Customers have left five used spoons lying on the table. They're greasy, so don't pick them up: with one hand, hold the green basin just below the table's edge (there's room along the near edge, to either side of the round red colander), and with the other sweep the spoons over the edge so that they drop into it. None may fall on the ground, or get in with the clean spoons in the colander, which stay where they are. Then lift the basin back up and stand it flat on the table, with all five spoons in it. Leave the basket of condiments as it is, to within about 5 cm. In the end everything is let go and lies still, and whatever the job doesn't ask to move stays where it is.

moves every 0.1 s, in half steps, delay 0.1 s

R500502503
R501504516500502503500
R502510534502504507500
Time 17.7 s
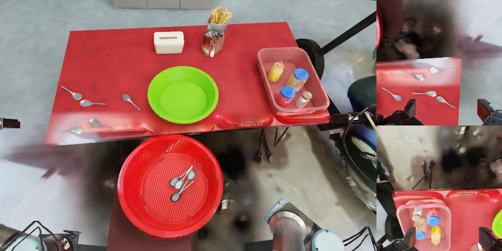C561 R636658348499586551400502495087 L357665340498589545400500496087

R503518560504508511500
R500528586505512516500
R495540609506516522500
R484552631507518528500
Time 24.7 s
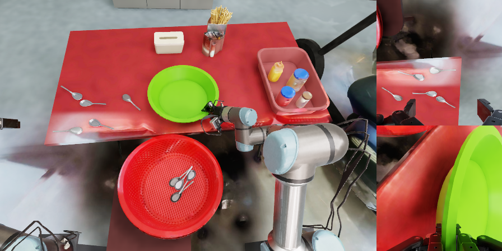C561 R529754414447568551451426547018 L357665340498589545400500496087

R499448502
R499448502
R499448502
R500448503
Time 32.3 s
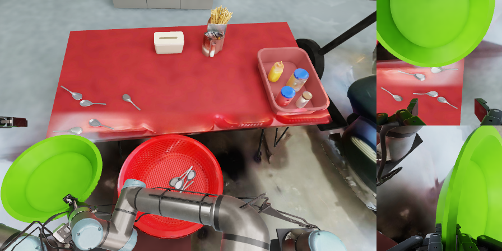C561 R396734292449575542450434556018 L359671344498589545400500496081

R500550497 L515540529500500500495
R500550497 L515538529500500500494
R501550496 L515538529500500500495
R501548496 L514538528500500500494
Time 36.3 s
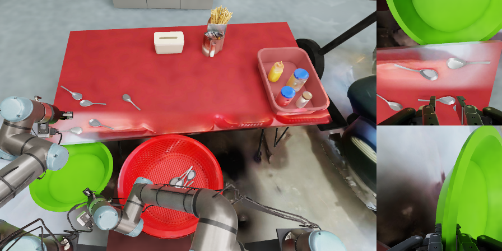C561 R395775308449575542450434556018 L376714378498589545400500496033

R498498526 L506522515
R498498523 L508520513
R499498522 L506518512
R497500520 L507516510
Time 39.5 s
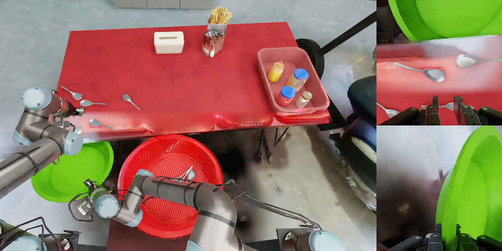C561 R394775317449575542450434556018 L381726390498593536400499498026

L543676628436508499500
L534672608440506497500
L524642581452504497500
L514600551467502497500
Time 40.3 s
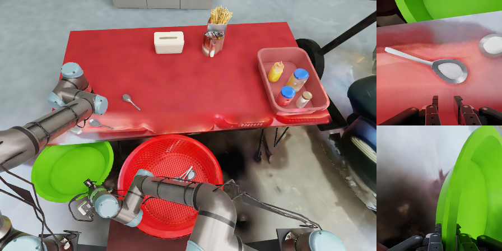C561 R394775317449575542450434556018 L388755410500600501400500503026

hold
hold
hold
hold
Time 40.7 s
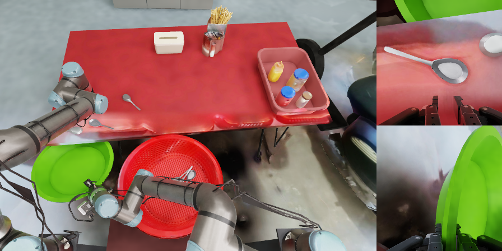C561 R394775317449575542450434556018 L388755411500600500400500503026

hold
L498512499
L500522500
L500534500
L501542498
L500546497
L501548496
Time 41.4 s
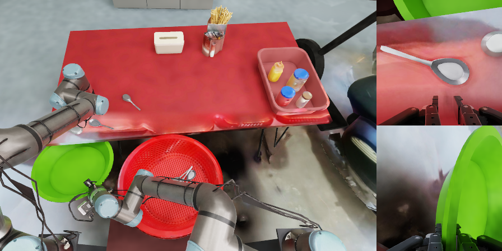C561 R394775317449575542450434556018 L388759411500600499400500503026

L501540486502504501500
L501532476502506501500
L501520466500508500500
L501512458500510500500
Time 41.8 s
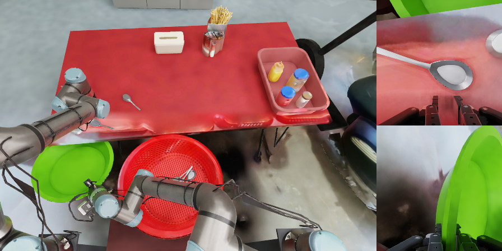C561 R394775317449575542450434556018 L388764409500600499400500504026

L503504457500510500500
L502500454500510500500
L502498454500514500500
L502498454501518498500
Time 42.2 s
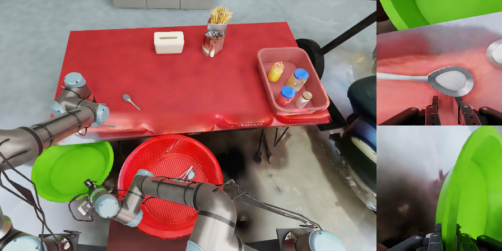C561 R394775317449575542450434556018 L388765404500600499400500508026

L501498453503524500500
L502498451503528500500
L502498451502532501500
L499498452500534500500
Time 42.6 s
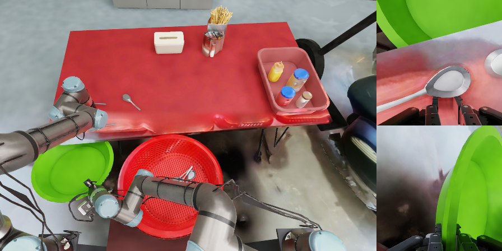C561 R394775317449575542450434556018 L388765399500600500401500517026

L496498452500536500500
L495498454500538500500
L493498452500538500500
L493498452500538500500
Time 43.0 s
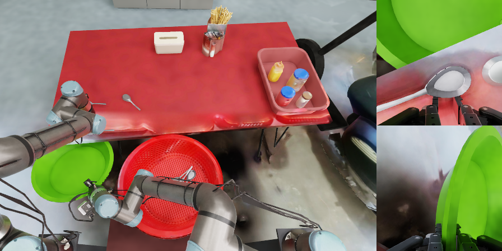C561 R394775317449575542450434556018 L387765392500600499406500533026

L491498453500538500500
L489498454500536500500
L487498455501536498500
L487498455503536500500
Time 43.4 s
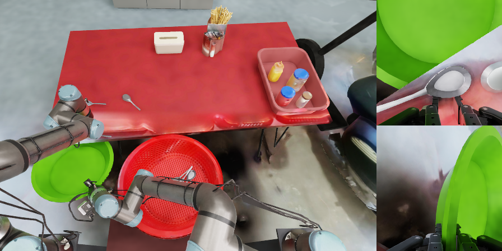C561 R394775317449575542450434556018 L386765387500600499411500546026

L484498455503534500500
L481498456502532501500
L477498458500528500500
L476498459500524500500
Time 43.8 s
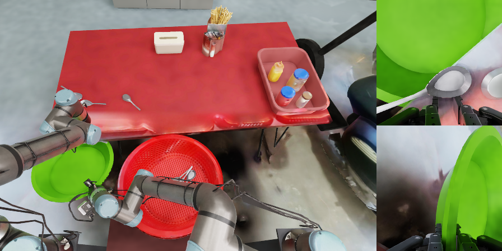C561 R394775317449575542450434556018 L384765381500600500420500559026

L472498461500518500500
L471498463500512500500
L471498463500506500500
L471498463
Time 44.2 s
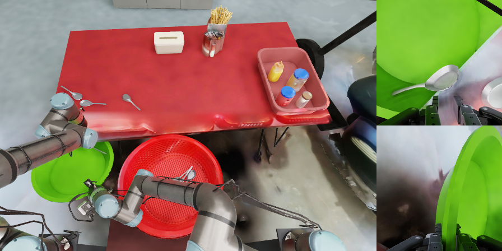C561 R394775317449575542450434556018 L381765377500600499424500565026

L471498463
L469498464
L476500472
L478496473
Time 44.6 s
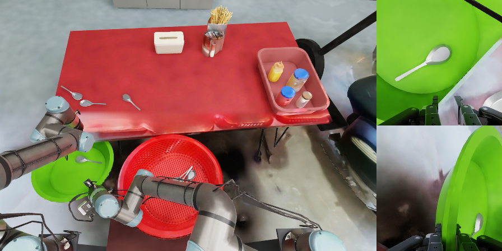C561 R394775317449575542450434556018 L378765373500600499424500565026

L478494476
L481492478
L483484480
L483476480
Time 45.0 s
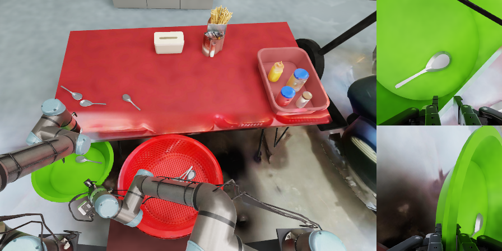C561 R394775317449575542450434556018 L375764370500600499424500565026

L484468481
L486462482
L488458483
L488456486
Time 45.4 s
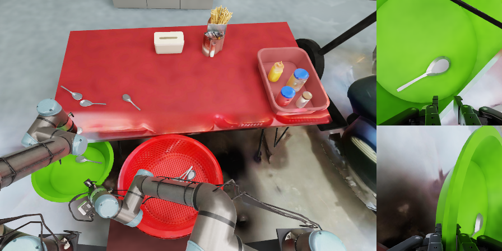C561 R394775317449575542450434556018 L373761368500600499424500565026

L491466488
L493476492
L498486496
L498492499
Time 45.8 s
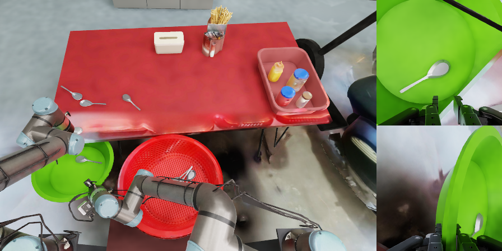C561 R394775317449575542450434556018 L372757366500600499424501565026

L500494500
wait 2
L501496508
L504494531503494500500
L506490565503488500500
L509486604500480500500
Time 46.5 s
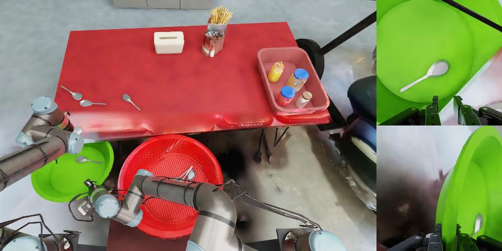C561 R394775317449575542450434556018 L372756368500600500424500565026

L511484644500472500500
L513482678500464500500
L511484704500458500500
L508488722500454500500
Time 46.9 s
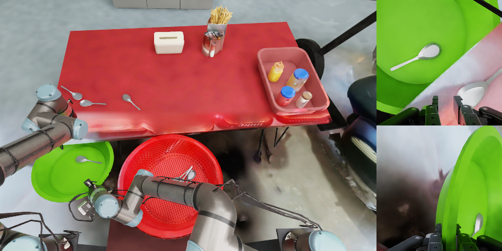C561 R394775317449575542450434556018 L374754383500600500417500556026

L502494730500450500500
L496502730500450500500
L491508721500450500500
L486514705500452500500
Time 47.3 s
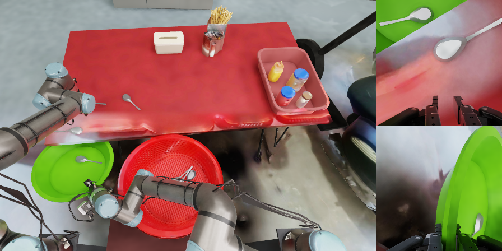C561 R394775317449575542450434556018 L374753410500600500408500539026

L484518681500454500500
L481522654500460500500
L483520622500466500500
L486518588500476500500
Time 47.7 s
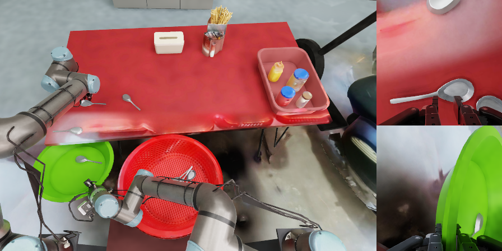C561 R394775317449575542450434556018 L372754433500600500402500521026

L491512556500484500500
L494508531500490500500
L496506515
L500504507
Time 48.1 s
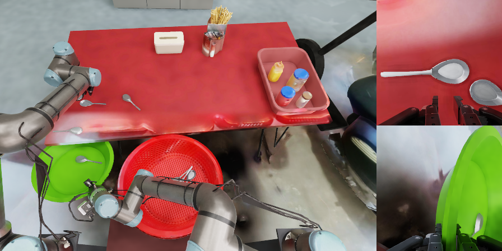C561 R394775317449575542450434556018 L371756441500600500401500513026

L499504504
hold
hold
hold
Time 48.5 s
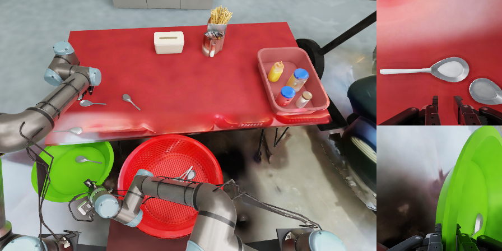C561 R394775317449575542450434556018 L371756442500600500401500512026

hold
L500512497
L500524497
L499534494
L500544493
L498546489
L499546484
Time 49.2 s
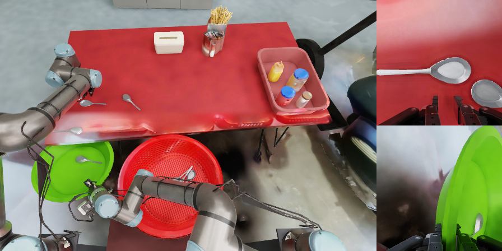C561 R394775317449575542450434556018 L371760442500600500401500512026

L497536475
L495526466
L494514458
L494504455
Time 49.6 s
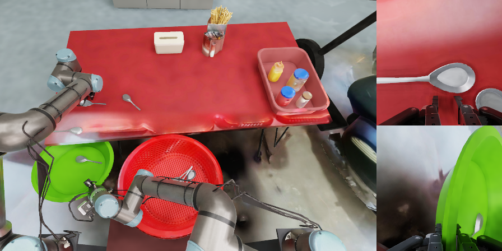C561 R394775317449575542450434556018 L370765439500600500401500512026

L495498454
L495498451
L495496451
L496496449
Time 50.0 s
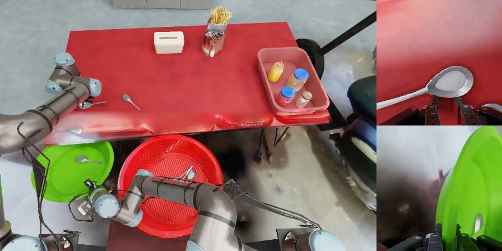C561 R394775317449575542450434556018 L370765434500600500401500512026

L496496449
L496498449
L497498450
L497498450
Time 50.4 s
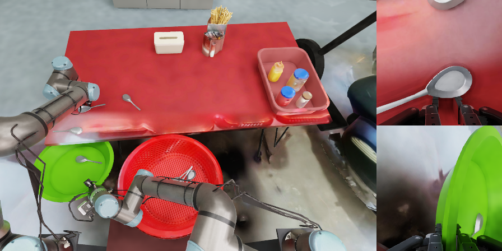C561 R394775317449575542450434556018 L369765428500600500401500512026

L496496452
L496496452500502500500
L496496452
L496496449500504500500
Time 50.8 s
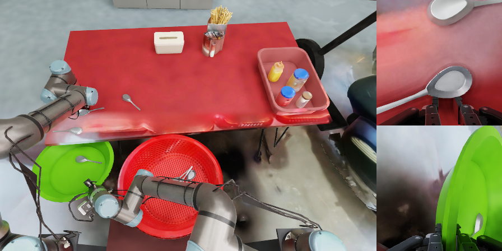C561 R394775317449575542450434556018 L368765422500600500401500512026

L496498449
L496498449
L496498449500504500500
L496498452500506500500
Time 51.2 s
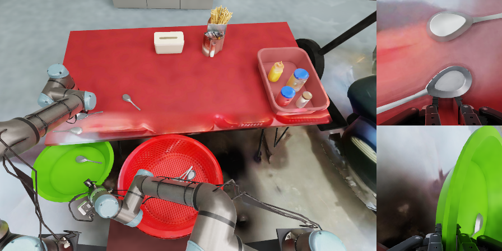C561 R394775317449575542450434556018 L367765416500600499401500513026

L496496452
L496496452
L495496451
L495498451
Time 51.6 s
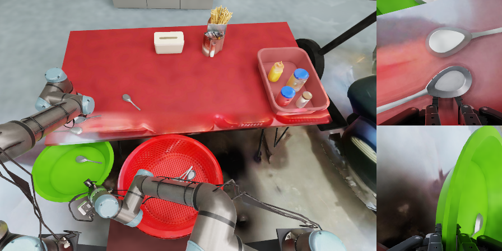C561 R394775317449575542450434556018 L367765409500600499401500515026

L495498451502504501500
L495498451
L495498451
L493498450
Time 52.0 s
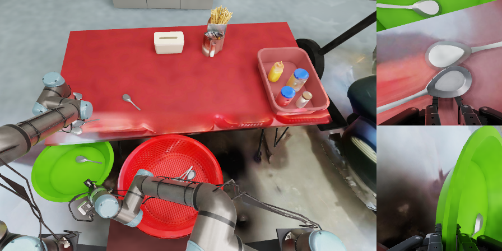C561 R394775317449575542450434556018 L366765404500600499401500516026

L493498450
L493498450
L493498450
L493498450
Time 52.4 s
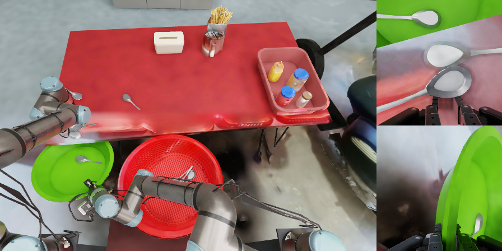C561 R394775317449575542450434556018 L365765398500600500401500516026

L493498450
L493498450
L492496451
L492496451
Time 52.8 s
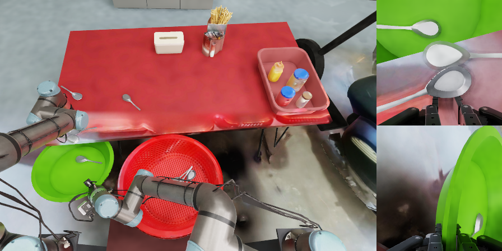C561 R394775317449575542450434556018 L364765392500600500401500516026

L492498451
L492498451
L493498450
L493498450
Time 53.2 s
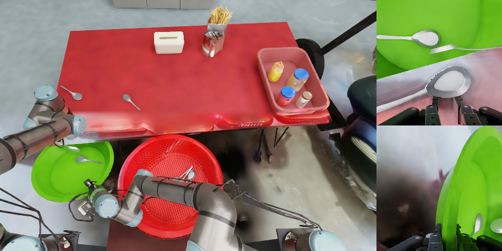C561 R394775317449575542450434556018 L363765387500600500401500516026

L493498450
L492498451
L492498451
L492498451
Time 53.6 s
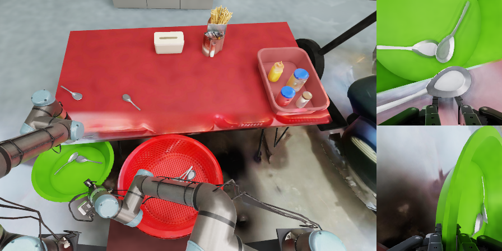C561 R394775317449575542450434556018 L362765381500600500401500516026

L492498451
L492498451
L493498462
L494496465
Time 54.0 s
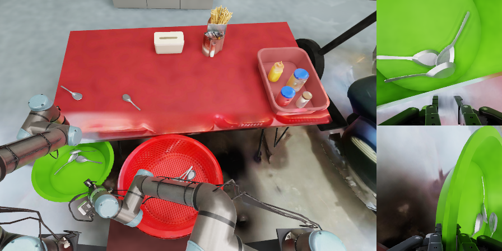C561 R394775317449575542450434556018 L361765375500600500401500516026

L495496466
L496494469
L495486471
L495478471
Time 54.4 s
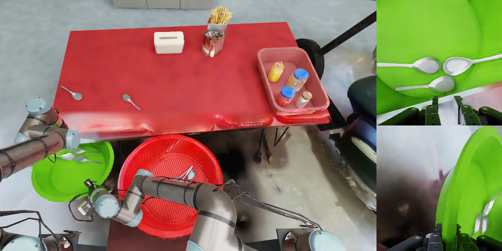C561 R394775317449575542450434556018 L361764371500600500401500516026

L495468474
L495462476
L497456478
L496454479
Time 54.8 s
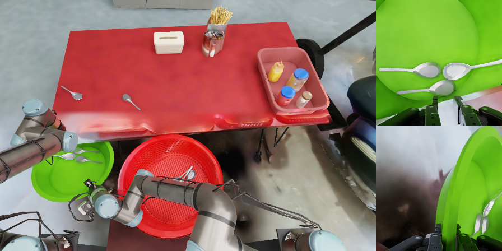C561 R394775317449575542450434556018 L360761368500600500401500516026

L496464485
L497476488
L498486493
L498492496
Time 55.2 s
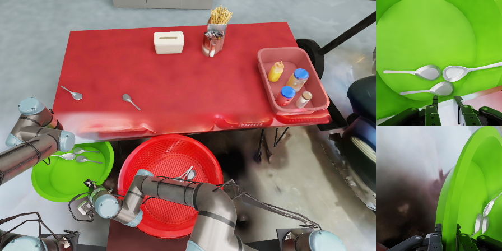C561 R394775317449575542450434556018 L360757367500600500401500516026

L500496497
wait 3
L499498504
L501494526500498500500
L501490558
L501484598501494498500
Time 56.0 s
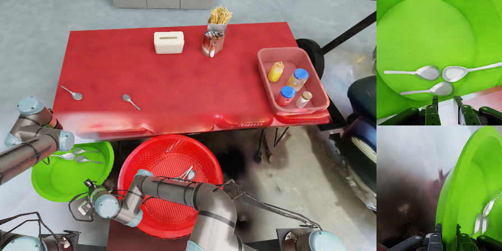C561 R394775317449575542450434556018 L360756367500600500401500516026

L499480637501492498500
L498478672501488498500
L496478700500486500500
L492480722500486500500
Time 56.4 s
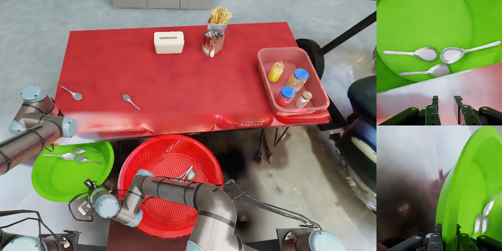C561 R394775317449575542450434556018 L360753385500600500401500513026

L485484735500484500500
L479490740502484501500
L473498738503484500500
L467506729503484500500
